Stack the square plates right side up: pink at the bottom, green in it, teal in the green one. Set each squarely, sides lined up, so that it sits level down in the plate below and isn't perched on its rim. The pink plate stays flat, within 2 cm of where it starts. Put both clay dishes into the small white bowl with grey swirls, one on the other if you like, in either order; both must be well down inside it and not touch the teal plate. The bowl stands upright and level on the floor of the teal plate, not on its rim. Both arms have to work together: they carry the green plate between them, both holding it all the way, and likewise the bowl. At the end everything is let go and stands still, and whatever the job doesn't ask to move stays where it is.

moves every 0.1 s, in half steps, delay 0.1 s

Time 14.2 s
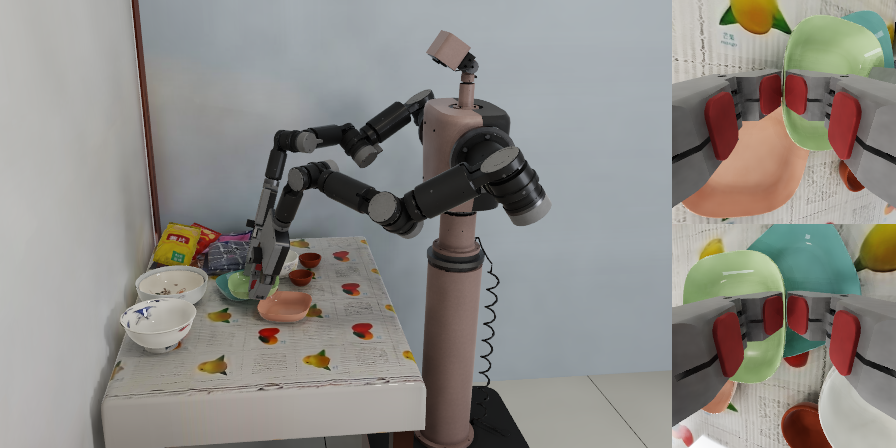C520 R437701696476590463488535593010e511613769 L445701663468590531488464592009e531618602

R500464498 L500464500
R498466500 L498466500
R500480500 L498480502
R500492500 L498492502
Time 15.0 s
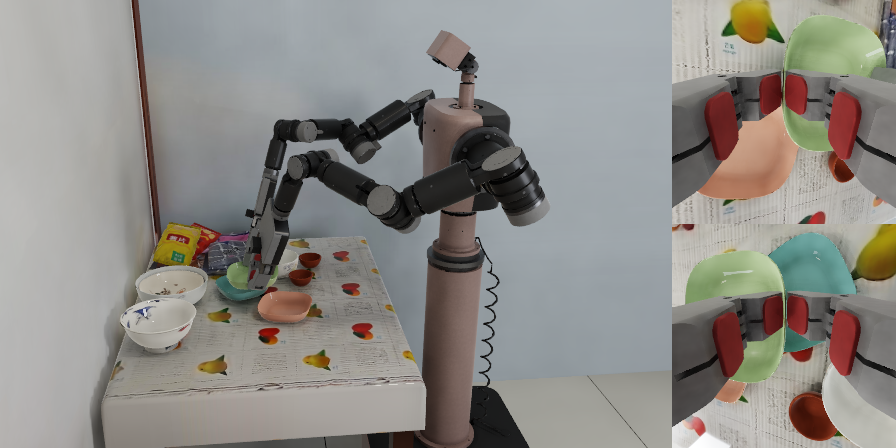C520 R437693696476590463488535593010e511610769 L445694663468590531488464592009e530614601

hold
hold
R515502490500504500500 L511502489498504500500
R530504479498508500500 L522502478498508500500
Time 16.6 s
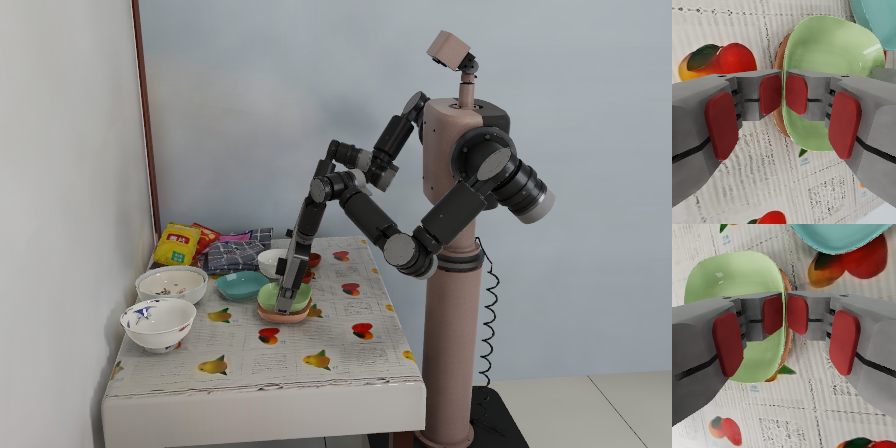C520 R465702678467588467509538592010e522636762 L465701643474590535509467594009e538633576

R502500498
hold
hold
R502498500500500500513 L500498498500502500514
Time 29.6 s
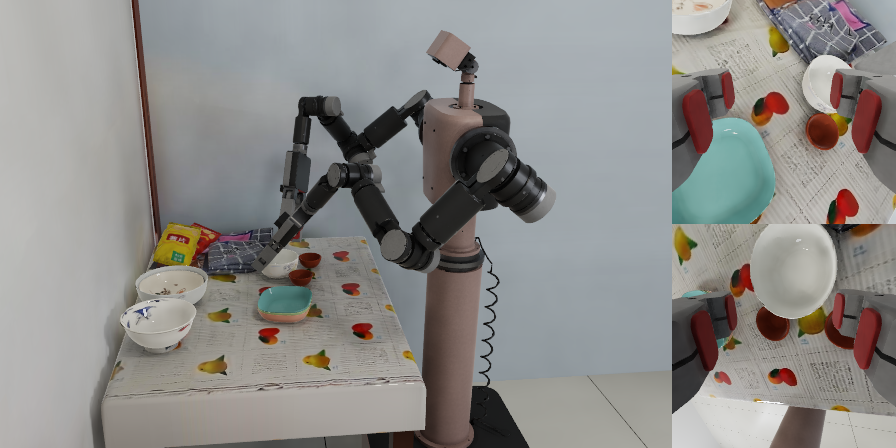C520 R466684731489591460525541587106e514626801 L454680688454570554553472580106e538636593

R488500577 L484514575503510512500
R493502550498502500500 L493512548501508506500e512510541
R498502522 L496504522e511510527
R501500508 L501500508
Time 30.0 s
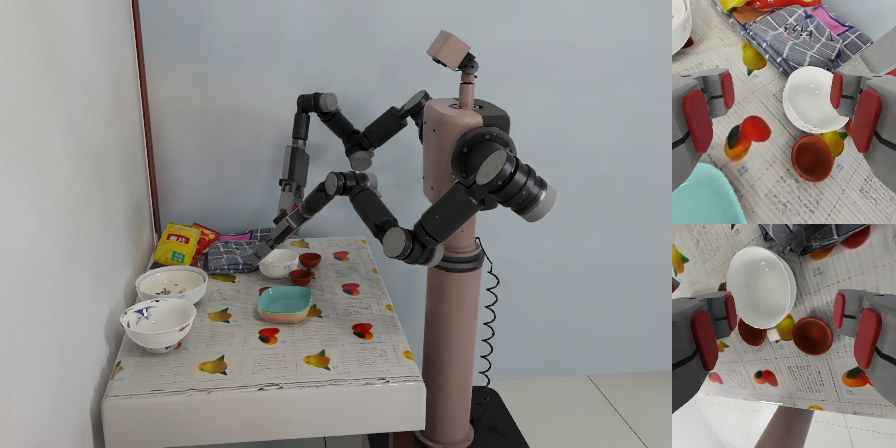C520 R464684745488590459526543586106e517627811 L451682703453566559561476575106e539638601

hold
hold
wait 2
R497516494500500500460 L493512511500498502460
R494530485500500500460 L488524523502498502460
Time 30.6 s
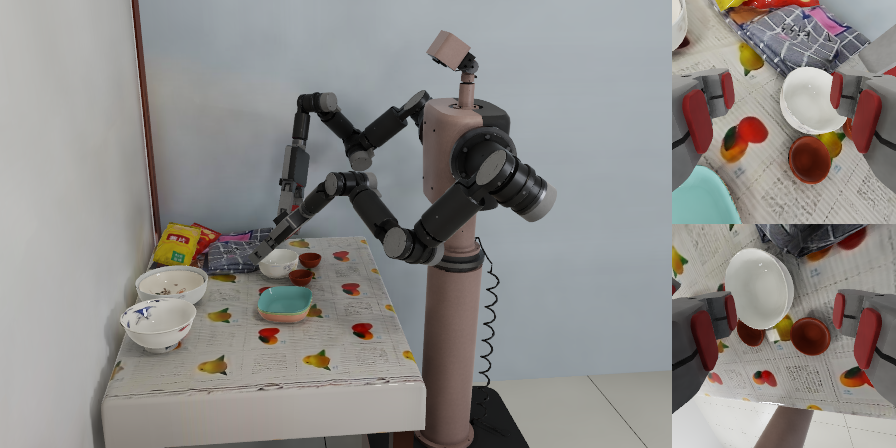C520 R463685745488590458526543586082e518628811 L451683703453565559561476576081e540639603

R494540479500500500478 L484534533502500502476
R492546477500500500469 L480538536502500504466
R494548479500500500506 L482540534504498504512
R496546481 L484542533
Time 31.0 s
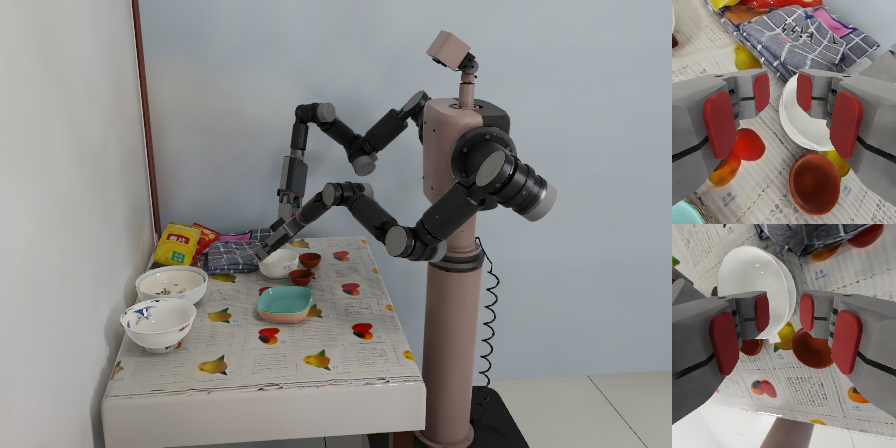C520 R462693741487590458526544586037e519632809 L447689710450563560561476576031e541639608

R497542488 L492542521502500502505
R499538492500500500507 L497538512
R500532496 L501536506
R500528496 L504530502498500498505
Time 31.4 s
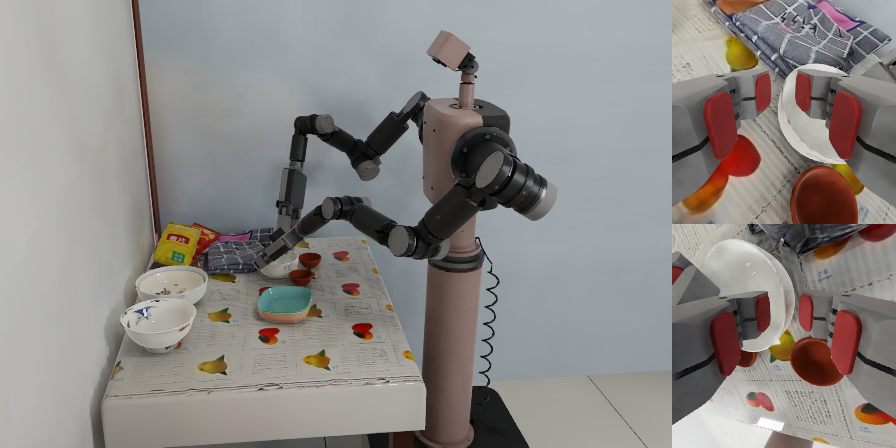C520 R461701739487590458526544586033e520636808 L445698714449562560561476576033e543641611

R500518498500500500487 L504516502500500500483
R500508500500500500478 L500506500500500500488
R500504500500500500491 L500506500
R500504498 L500502500500500500494
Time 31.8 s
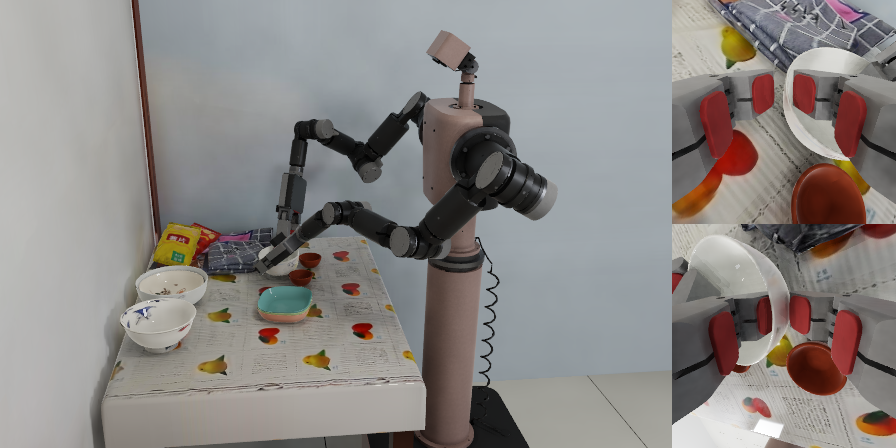C520 R461704738487590458526544586011e521638808 L446701714450562560561476576015e544641612

R500504498 L502504500
hold
hold
hold
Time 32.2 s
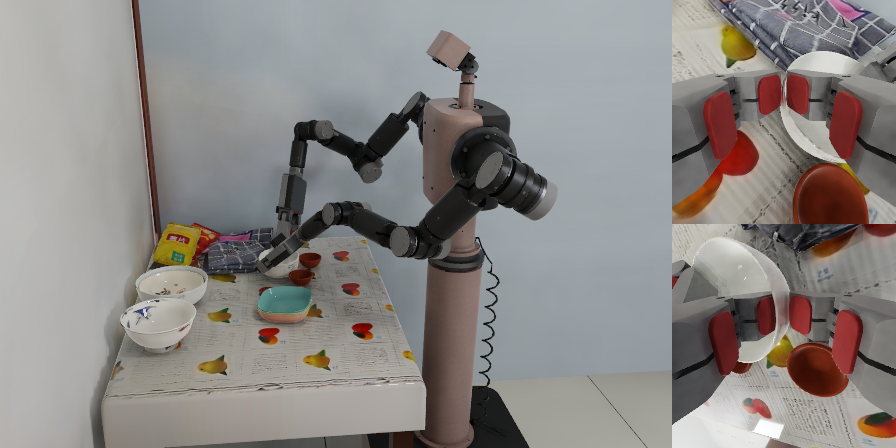C520 R461705738487590458526544586010e522638808 L446702714450562560561476576010e544641612

hold
hold
R500484500 L500484500
R500470500 L500468500
R498464500 L498462502
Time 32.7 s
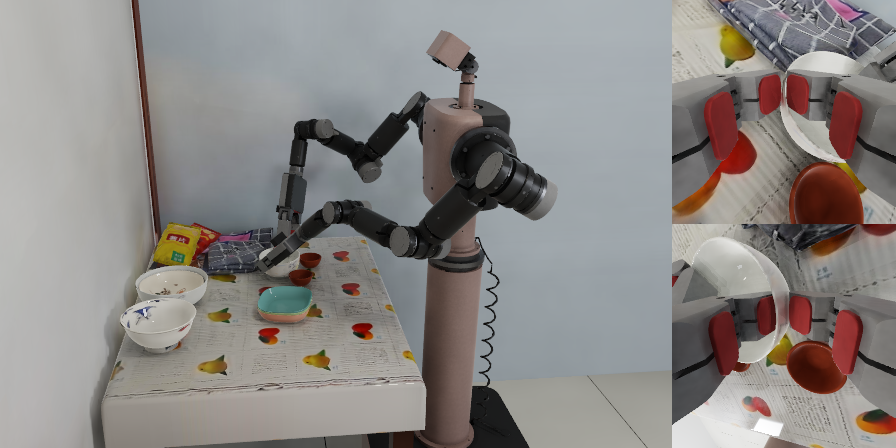C520 R461703738487590459526543586010e521637807 L446700715450562560561476576010e544641612

R500464500 L498464502
R498480500 L500480500
R498494500 L500494500
hold
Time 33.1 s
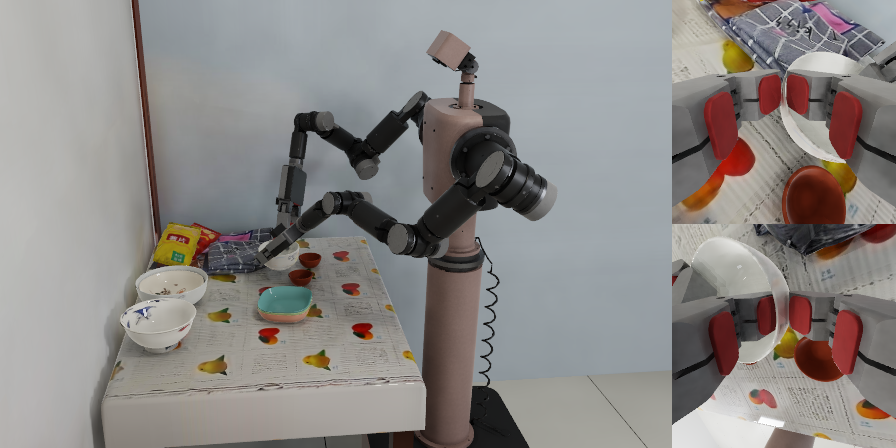C520 R461698738487590459526543586010e519634807 L446694715450562560561476576010e543640612

hold
R502492484 L502490484
R505482468 L503482468
R508476443 L508476445
R510476427 L510474427498500502500
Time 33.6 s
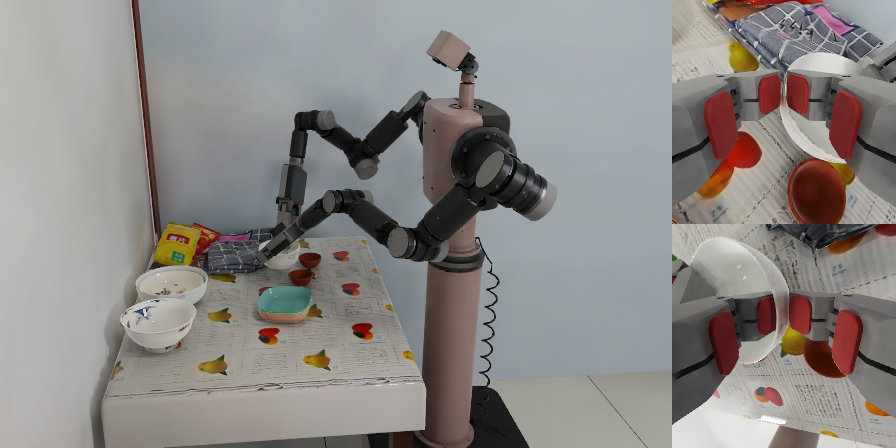C520 R462696733487590458526544586010e518633804 L447691710450562560561476576010e543641607

R511480417498498502500 L510480421
R511486417 L511486419e517528452
R513494415498500502500 L511492417498500502500e521528454
R513496415 L511496417
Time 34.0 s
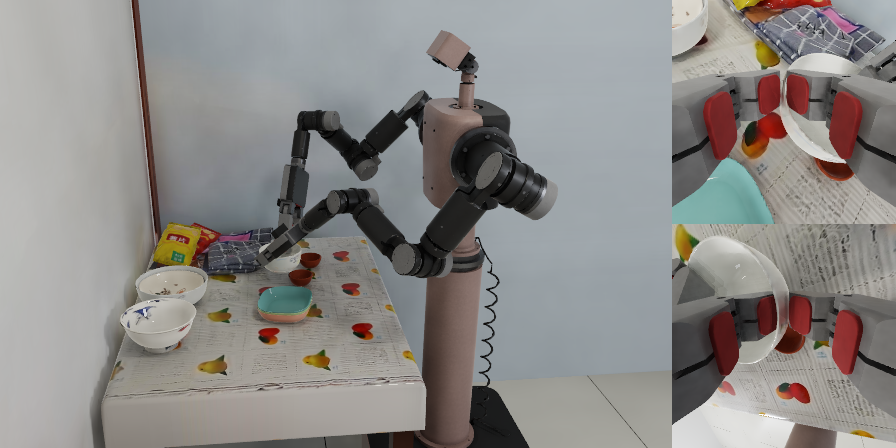C520 R464692717487590458525544586010e515632794 L449687693449562560561478576010e545646595

R513498415498500500500 L511500417
R513500417 L511500417498498500500
R513500417498498502500 L511500417
R513500417 L511498417498500502500
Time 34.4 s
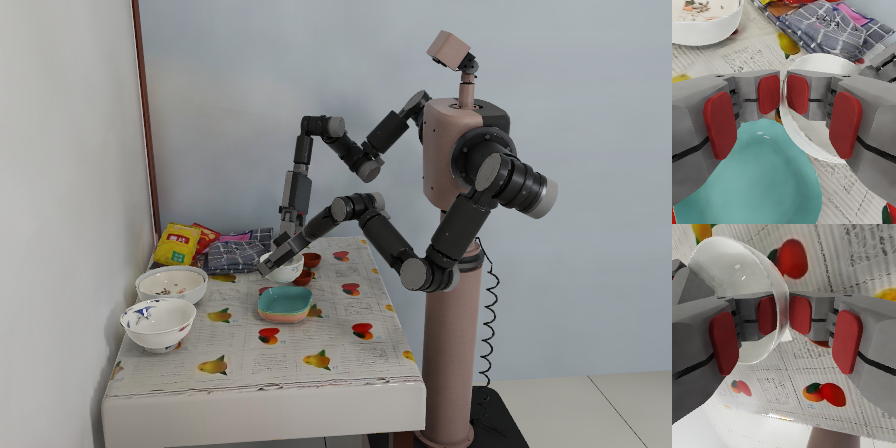C520 R466692699486589457525546585010e515631783 L452687676449563558561479576010e549650583

R513500415498500500500 L511500415
R513498415 L511500415
R513504419498500502500 L511506419498500502500
R512510423 L508512422
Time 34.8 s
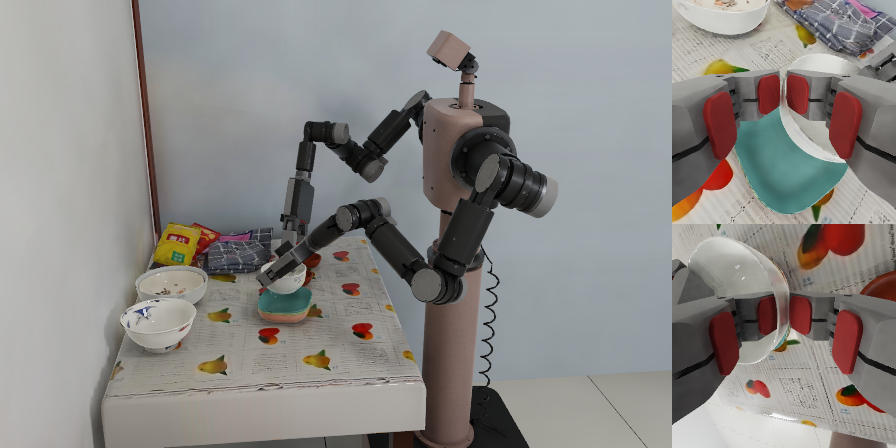C520 R468693682486588455524547585010e515629771 L454687658448563558561480576010e554650571

R509528455 L505528454
R506540485 L502540482
R502534500 L502534496
R500522500 L502524500
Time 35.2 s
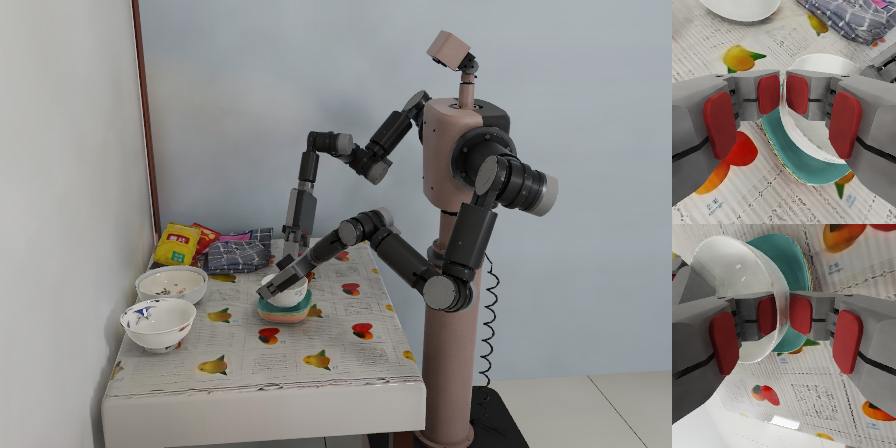C520 R470698673485588455524548584010e517629766 L455693650448563558562481577010e558651564

R500512500 L500512500
hold
hold
hold
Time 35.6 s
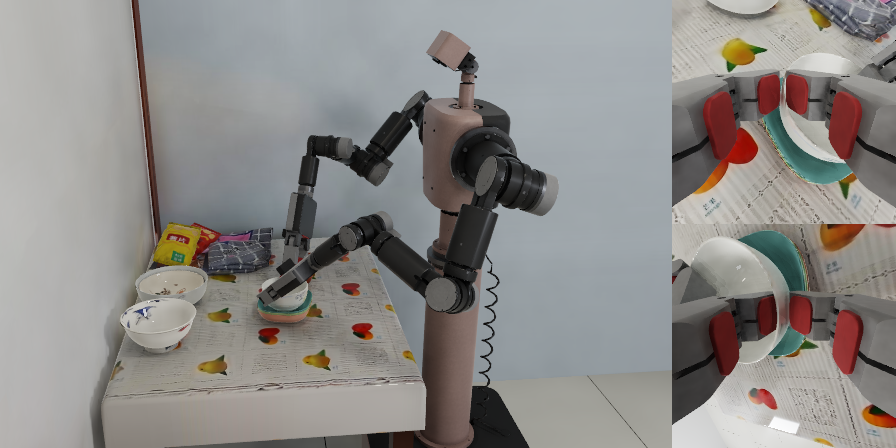C520 R470700673485588455525548584010e518631766 L455695650448563557561481577010e559652565

hold
R500496500498500500522 L500498500498500500518
R500496500498500500522 L500496500498500500518
R500488500500500500508 L500490500500500500506
R500484504 L498488500
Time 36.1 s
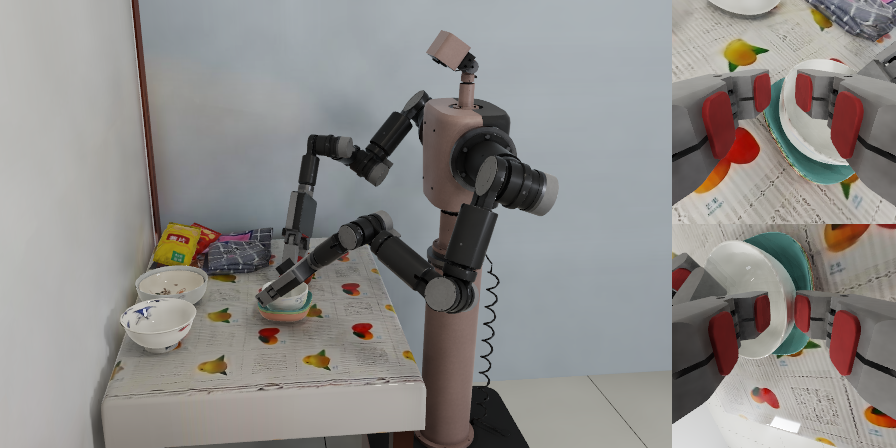C520 R470699673485587454524549584029e518630767 L455695650448563557561481577027e559652565

R502456518500500500540 L499460492500500500540
R505432533500502498540 L502436484500500500540
R504446557504524484540 L516426447500500502540
R506470575509544471538 L535430413500500500540
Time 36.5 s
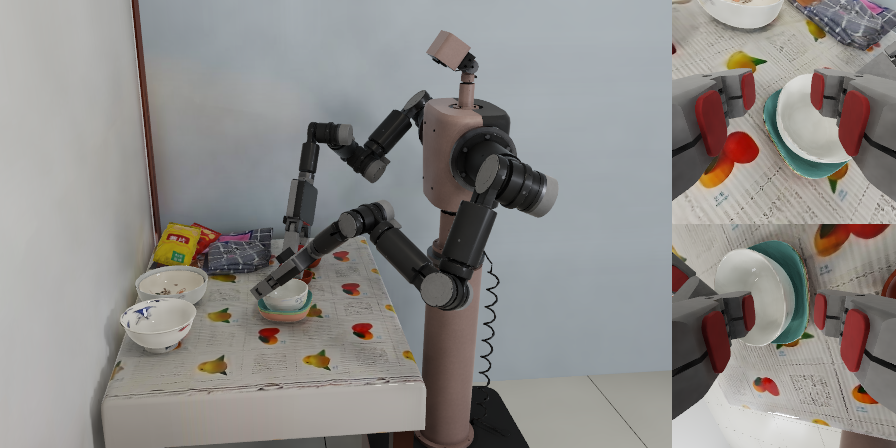C520 R471690679486589456529546584078e516627768 L456685647448563558561481576072e557648561

R506484577512550467520 L539440402498498500526
R505488571512550465500 L538448404498498502508
R507492569512550465500 L527466431
R507490569512552465500 L517480454
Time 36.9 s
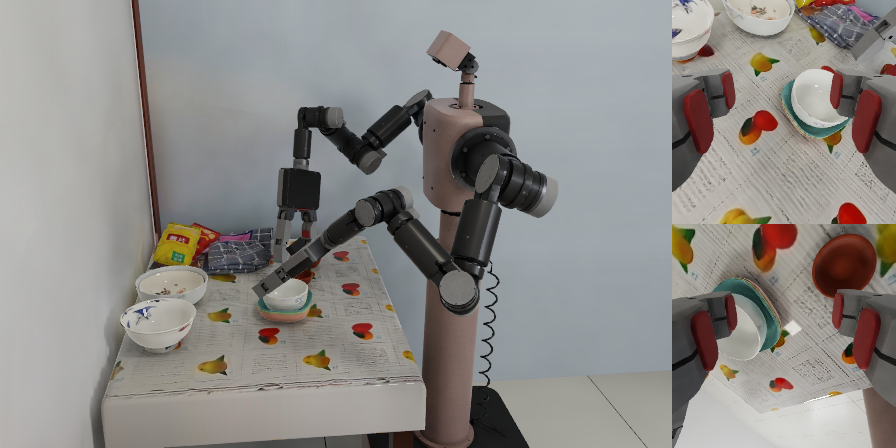C520 R472687696495594467568527568105e513619768 L464672629447563557561481577106e563641548

R507492567510548467500e487448513 L508492479
R505492563509544469500e486446517 L501498492
R499494548508532479500
R501494528503520486500
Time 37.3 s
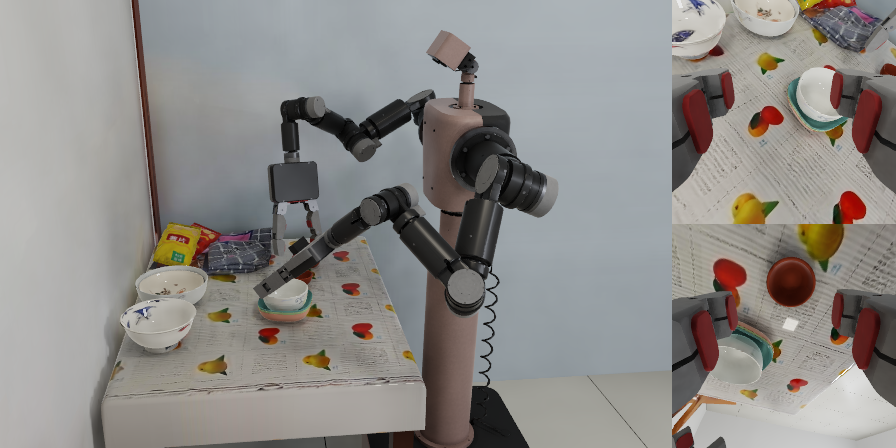C520 R474686709508596474591504542106e511609769 L465670625447563557561481577106e566639545

R503498512501510494500
hold
hold
hold
